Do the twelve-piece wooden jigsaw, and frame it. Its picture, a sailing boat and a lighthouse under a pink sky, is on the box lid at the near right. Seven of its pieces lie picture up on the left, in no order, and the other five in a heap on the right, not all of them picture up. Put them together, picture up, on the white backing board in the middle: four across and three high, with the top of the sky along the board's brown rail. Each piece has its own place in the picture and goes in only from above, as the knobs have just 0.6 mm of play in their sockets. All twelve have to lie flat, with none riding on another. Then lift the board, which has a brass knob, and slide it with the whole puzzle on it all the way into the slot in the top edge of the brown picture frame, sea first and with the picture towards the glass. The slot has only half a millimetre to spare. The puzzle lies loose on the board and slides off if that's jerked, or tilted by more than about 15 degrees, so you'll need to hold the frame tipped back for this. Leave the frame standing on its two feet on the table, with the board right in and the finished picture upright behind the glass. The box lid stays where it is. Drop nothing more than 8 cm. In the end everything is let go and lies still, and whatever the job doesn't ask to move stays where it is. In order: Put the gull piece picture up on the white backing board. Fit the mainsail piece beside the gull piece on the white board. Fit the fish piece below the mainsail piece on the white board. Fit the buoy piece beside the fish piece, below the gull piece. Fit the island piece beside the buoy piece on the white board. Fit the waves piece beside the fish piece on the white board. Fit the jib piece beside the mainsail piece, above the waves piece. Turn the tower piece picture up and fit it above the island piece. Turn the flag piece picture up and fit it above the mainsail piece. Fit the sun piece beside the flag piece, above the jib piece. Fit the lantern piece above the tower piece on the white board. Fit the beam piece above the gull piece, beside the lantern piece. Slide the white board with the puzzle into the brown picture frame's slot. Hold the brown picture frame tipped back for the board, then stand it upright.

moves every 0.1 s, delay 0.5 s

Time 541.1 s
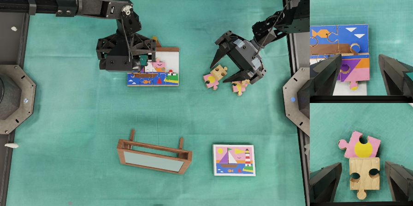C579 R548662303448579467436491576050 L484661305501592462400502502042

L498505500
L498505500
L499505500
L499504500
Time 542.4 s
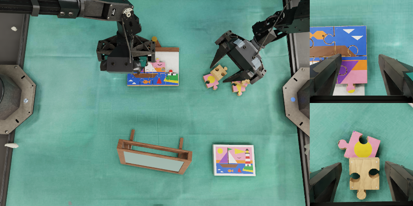C579 R548662303448579467436490576039 L484662304499592461400500501042

R500480501503500501490 L505484496515493487500
R498478500506500500490 L505484495515492485500
R493480500513499501490 L505484496515492484500
R490484497519498502490 L506485496514492483500
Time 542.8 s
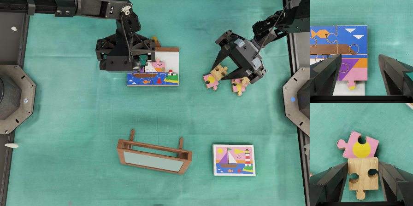C579 R548661303448579467436489576035 L484659305503593464400502498042

R487486496522499504490 L505485496513492481504
R487488494521500505490 L506484495511492480500
R486489493520500507490 L506484495510492479500
R485489492520501509490 L506484495508493479500
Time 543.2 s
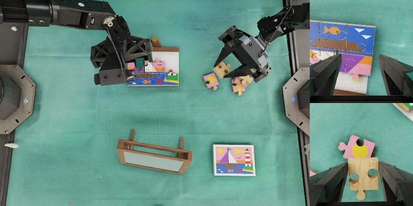C579 R547654303447580472436484575035 L486655303520596481402518489042

R484488492518502512490 L506484495506493478500
R482487492517502514490 L507483495505494477500
R482486494513503517490 L507483494503494477500
R481485493512502519490 L507483493501495477500
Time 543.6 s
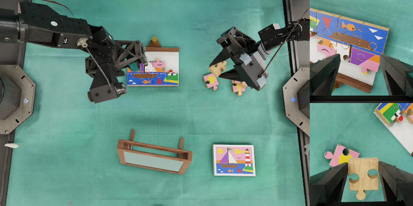C579 R542648301442581493437461568035 L487651301542591498411541482046

R481485493509501520490 L507482493499496477506
R480485491507499521490 L506482492497496477506
R480486491505498521490 L506482492495498477500
R480486490502498521490 L506483491494499477500
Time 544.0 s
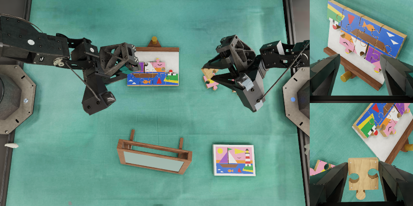C579 R535643298429570510448438559035 L489646299564577507426564477046

R481486490498498521490 L507482491493500477500
R482487489496497521490 L506484490491501478500
R483487489495496520490 L505486490490502480500
R483487489493494520490 L505487490489502481500
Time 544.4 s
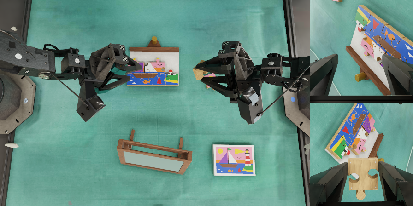C579 R528636295414548516467423555035 L490641297581557510448579469051

R484488489491493519490 L505487492487503482500
R483487491490493519490 L504487493486503482500
R483485494489493518490 L503487493485504483500
R484485494489492518490 L503488493485505483500
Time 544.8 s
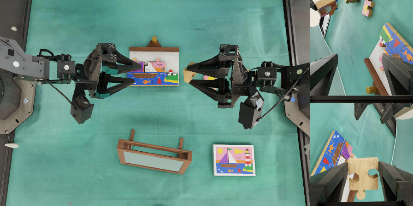C579 R521630292404524512487420558035 L492635294594535505470587460051

R485485495489491517490 L503488493485506484500
R485486494488490517490 L503488493485507485500
R486486495488489516490 L503489493484508485500
R488487495488488516490 L503488493484508485500
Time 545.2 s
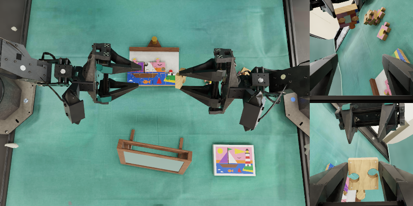C579 R515626287400504502498426568035 L494630291599514498487583445051

R489488496488488515490 L504487494484509485500
R489488496488487515490 L504486494484509485500
R493492499492492510490 L503487495486509486500
R498495501496496505490 L502488495488509487500
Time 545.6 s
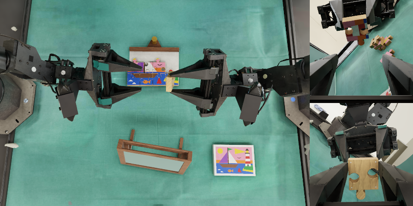C579 R510621284402484491503438578035 L495626288599495490496572430051

R500498502 L502490497490508489500
R501498503 L501494498494505493500
R501499503 L500496499498502496500
R501499503 L501498500
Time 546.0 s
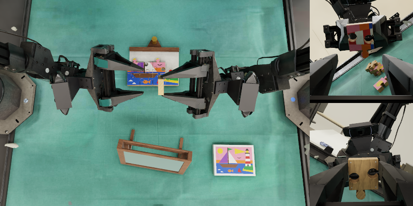C579 R506618282407468481500449586035 L496622286596477483500557418051

R501500502
hold
L500497500
hold
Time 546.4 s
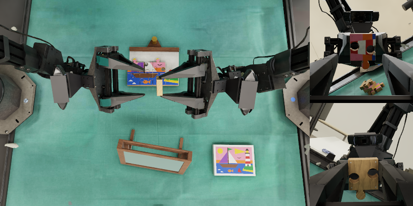C579 R506617282408467480500450587035 L496620285592467480499550413051

hold
hold
hold
hold
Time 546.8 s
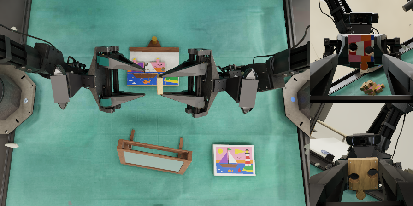C579 R506617283408466481500451587035 L497620285592466480499550413051

hold
L507500499499500501500
L512501499500499503500
L513501498500498503500
L512501497
L510499496
L509499497
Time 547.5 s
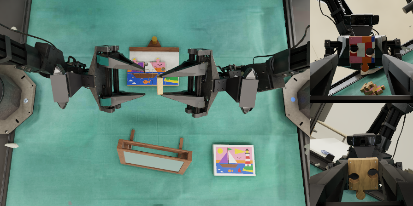C579 R506617283408466481500451587035 L497620286592466480499549413051

L506501497
L506500497
L508501497
L508501497
